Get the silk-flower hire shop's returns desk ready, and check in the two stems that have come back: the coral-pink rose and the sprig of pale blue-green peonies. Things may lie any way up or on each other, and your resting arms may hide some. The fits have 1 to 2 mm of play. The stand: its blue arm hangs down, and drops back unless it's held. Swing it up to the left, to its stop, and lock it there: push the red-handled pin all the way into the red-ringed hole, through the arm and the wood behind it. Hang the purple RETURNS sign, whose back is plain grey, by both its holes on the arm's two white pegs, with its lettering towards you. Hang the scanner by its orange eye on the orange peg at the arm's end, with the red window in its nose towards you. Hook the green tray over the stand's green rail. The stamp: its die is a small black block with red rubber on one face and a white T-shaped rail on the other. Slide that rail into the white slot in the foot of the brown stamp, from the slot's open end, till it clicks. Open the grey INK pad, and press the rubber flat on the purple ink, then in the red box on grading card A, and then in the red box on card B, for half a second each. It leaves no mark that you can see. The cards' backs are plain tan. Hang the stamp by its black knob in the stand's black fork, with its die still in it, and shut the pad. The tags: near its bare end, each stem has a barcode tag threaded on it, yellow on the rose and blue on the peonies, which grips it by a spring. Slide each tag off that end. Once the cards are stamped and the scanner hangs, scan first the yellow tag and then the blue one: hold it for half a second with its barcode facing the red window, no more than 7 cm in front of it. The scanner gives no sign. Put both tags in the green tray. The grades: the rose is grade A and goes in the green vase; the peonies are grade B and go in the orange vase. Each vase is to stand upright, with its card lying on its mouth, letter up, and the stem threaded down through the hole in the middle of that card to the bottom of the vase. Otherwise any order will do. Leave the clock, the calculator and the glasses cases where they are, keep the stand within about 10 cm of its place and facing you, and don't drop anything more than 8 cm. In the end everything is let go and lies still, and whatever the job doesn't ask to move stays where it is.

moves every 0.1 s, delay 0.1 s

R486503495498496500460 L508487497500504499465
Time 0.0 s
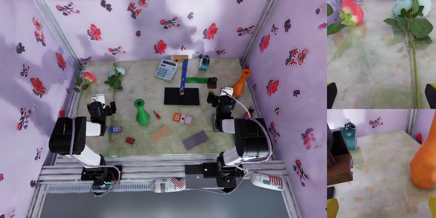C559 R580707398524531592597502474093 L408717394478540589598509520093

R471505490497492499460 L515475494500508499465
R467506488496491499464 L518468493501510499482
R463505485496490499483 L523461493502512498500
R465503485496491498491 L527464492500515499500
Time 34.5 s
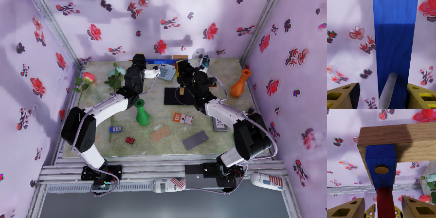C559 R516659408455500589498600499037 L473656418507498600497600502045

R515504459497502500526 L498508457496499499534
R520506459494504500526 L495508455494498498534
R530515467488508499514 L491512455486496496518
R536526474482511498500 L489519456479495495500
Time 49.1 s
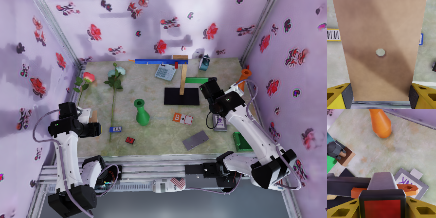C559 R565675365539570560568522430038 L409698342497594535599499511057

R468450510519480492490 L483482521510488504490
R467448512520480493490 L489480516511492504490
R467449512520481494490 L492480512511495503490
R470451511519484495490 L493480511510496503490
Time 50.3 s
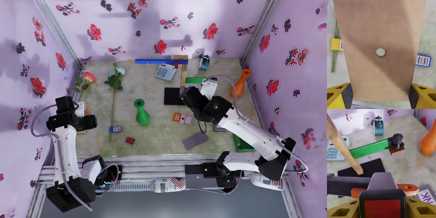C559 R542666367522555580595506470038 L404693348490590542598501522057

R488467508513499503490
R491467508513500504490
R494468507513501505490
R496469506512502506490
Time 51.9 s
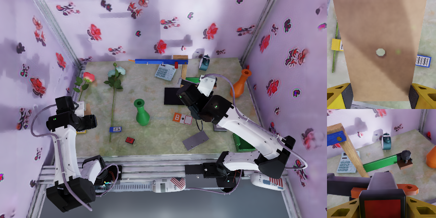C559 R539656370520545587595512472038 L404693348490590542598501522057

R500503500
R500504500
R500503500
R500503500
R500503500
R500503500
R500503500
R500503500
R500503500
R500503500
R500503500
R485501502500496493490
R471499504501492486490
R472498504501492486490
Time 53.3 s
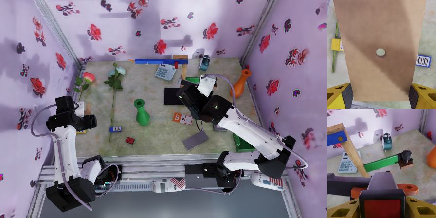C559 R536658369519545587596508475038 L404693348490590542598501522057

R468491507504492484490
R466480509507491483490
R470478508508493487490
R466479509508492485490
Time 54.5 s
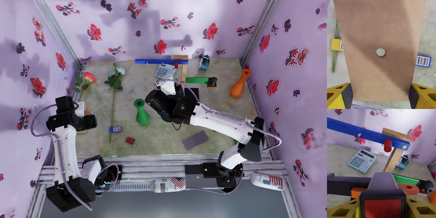C559 R506654373511529595593462501038 L404693348490590542598501522057

R462481507507492485490
R459479508507491483490
R465480507507492487490
R462483508506492486490
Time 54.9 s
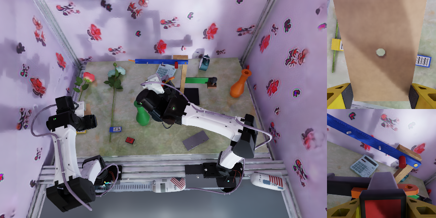C559 R495652375506524597585448508038 L404693348490590542598501522057

R459484509507491485490
R460485508506492487490
R456489508506491486490
R453490509506491486490
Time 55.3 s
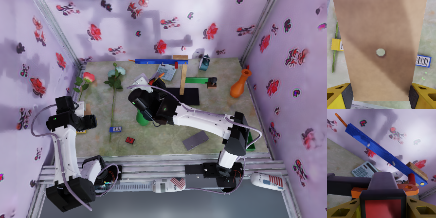C559 R486652376502520598575434512038 L404693348490590542598501522057

R453490510506491487490
R451492510506490487490
R449492509506489486490
R449491509506488487490
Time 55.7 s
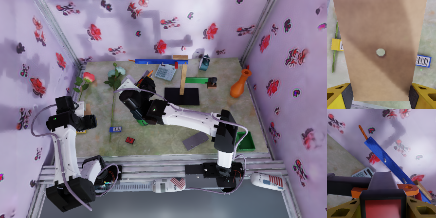C559 R474653379498516599562423514038 L404693348490590542598501522057

R446492509505487487490
R444494509505486486490
R446494508505486487490
R447499512505485486490
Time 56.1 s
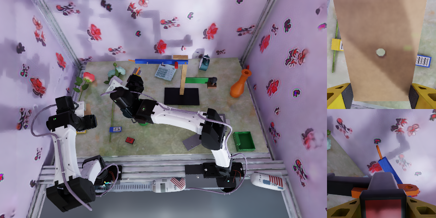C559 R461654383492513599548413515038 L404693348490590542598501522057

R448501517505485485490
R455500517504486488490
R463503525504487489490
R471506533504487489490
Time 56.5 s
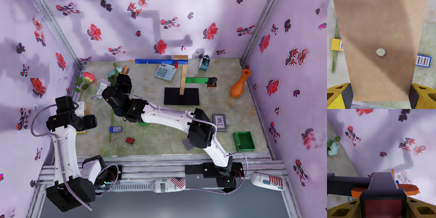C559 R449657386484513598532407518038 L404693348490590542598501522057

R477505538505489491490
R483506539505490493490
R485505533504490496490
R485501527504490498490
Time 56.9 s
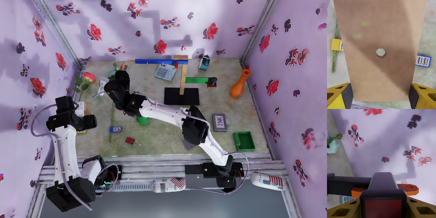C559 R448663397481515597519404518038 L404693348490590542598501522057

R485496521504491501490
R489494517504492503490
R492493514504493504490
R494493512504493504490
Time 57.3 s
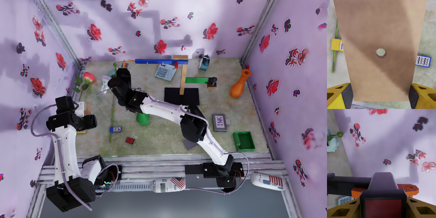C559 R448664402479515597516403518038 L404693348490590542598501522057

R496496511504494503490
R497498509503494503490
R496493507503494504490
R497488505504494505490
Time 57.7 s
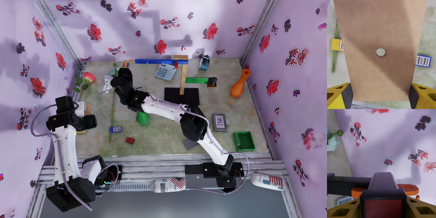C559 R449668404478516596514403519038 L404693348490590542598501522057

R499484504504495505490
R500483503504495505490
R499478502504495506490
R498473502505495507490
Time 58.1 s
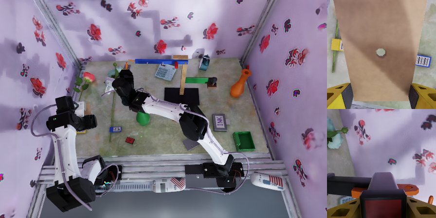C559 R450672405478517596512403520038 L404693348490590542598501522057

R498470502505495508490
R498469501505495508490
R498470501505495507490
R499471501505496507490
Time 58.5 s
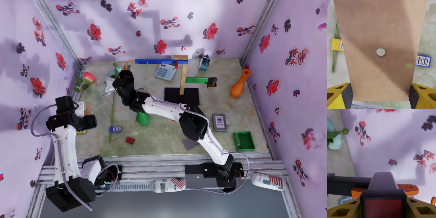C559 R449671405476516596514403520038 L404693348490590542598501522057

R499475500504497506490
R499483499503498504490
R499494499
R499503500
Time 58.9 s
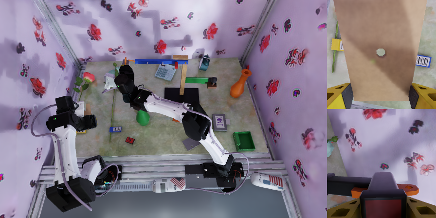C559 R449663405473510596520403515038 L404693348490590542598501522057

R499507500
R499507500
R499506500
R499506500
R499506501
R499505500
R499505500
R499505500
R499505500
R499505500
R499505500
R499505500
R499505500
R499505500
R499505500
R500505501
R502505502
R503505502
R504505503499501499490
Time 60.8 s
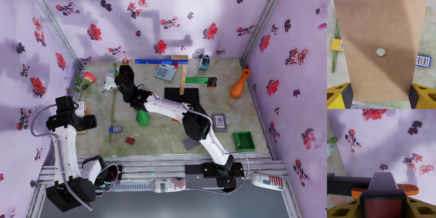C559 R449664405473511596518403516038 L404693348490590542598501522057

R505501503
R506499504
R505498504
R505498503
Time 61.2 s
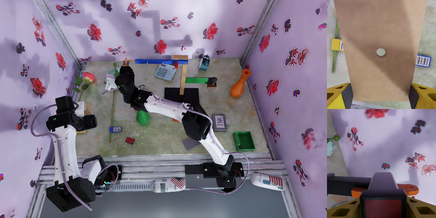C559 R450666406474512596517403517038 L404693348490590542598501522057

R504496502
R503495501
R503495501
R504494502
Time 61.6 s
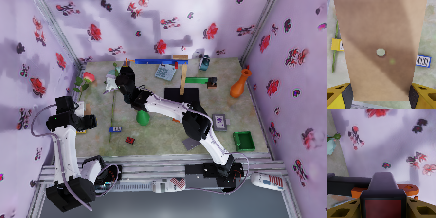C559 R450667406474512596517403517038 L404693348490590542598501522057

R504494501
R505494501
R504493500
R504492499
R504489499502500503490
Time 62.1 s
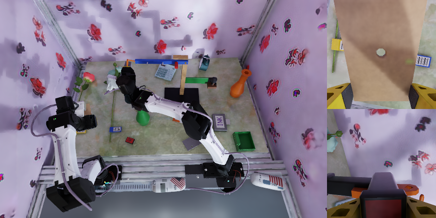C559 R451669407475514596515403518038 L404693348490590542598501522057

R505487498502500503490
R505483498503500504490
R505479498503500505490
R506477498504500505490
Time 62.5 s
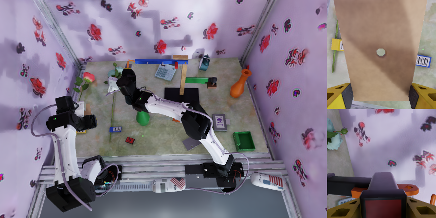C559 R451672406474516595512403520038 L404693348490590542598501522057

R506475498504500506490
R506475498504501506490
R505475498504501506490
R504475498504500506490
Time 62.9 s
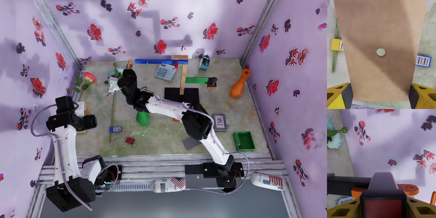C559 R452672406474516595513403520038 L404693348490590542598501522057

R504476498504500506490
R504475499504500506490
R503475499504500506490
R503477499504500505490
R502484499503500504490
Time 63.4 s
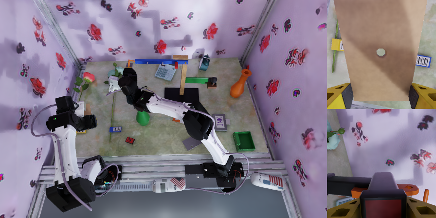C559 R453668406474513596516403517038 L404693348490590542598501522057

R500493500
hold
R502499500
R504499500
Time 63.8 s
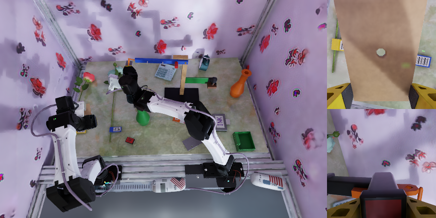C559 R453666406473512596518403517038 L404693348490590542598501522057

R507500500
R509500500
R510500500
R509500500
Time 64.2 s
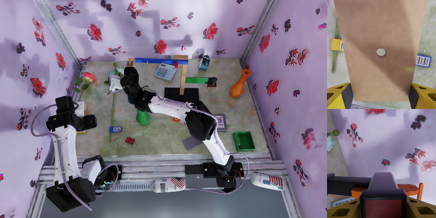C559 R455667406473511596517403516038 L404693348490590542598501522057

R509499500
R508499501
R506498501
R504498501
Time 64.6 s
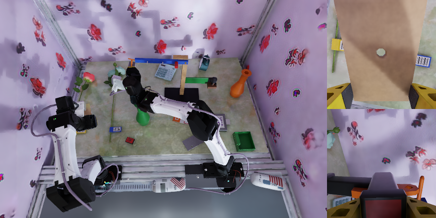C559 R457667405473512596517403517038 L404693348490590542598501522057

R503498501
R503498501
R503497501
R503498501
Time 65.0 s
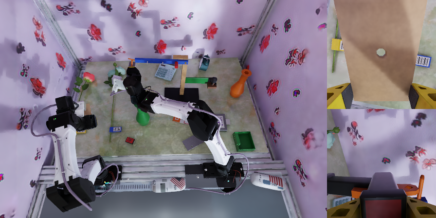C559 R457667405473511596517403517038 L404693348490590542598501522057

R503498501
R503497501
R502498501
R502497501
R502498501
R502498501
R502498501
R502498501
R502498501
R502498501
R502498501
R502498501
R502498501
R501498501
R501498501
R501498501
R501498500
R501498500
R501498501
R499498501
R497497501
R494497501
R492496501
R489496501
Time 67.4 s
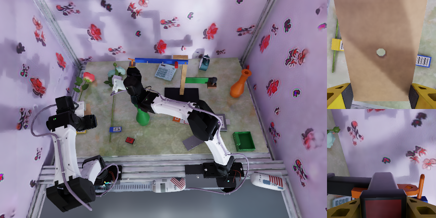C559 R457668405473512596517403517038 L404693348490590542598501522057

R486496501
R484495501
R481495501502500503490
R478495501502500504490
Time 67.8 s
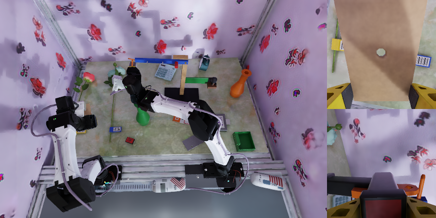C559 R458667406474515596513403519038 L404693348490590542598501522057

R476495501503499505490
R475495500503499505490
R474495498503499505490
R476495498503499505490
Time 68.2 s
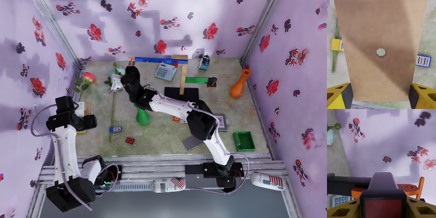C559 R456667407475515596513403518038 L404693348490590542598501522057

R479496498503499505490
R481496497503498505490
R481496497503498505490
R481496497503498505490
R481497497503498505490
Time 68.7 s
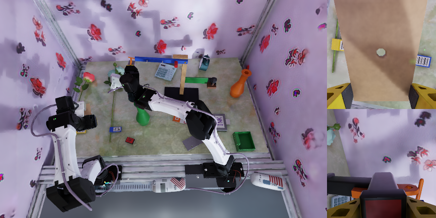C559 R455667407476515596514403518038 L404693348490590542598501522057

R483497496502498505490
R487498496502498504490
R492500498
R496501500
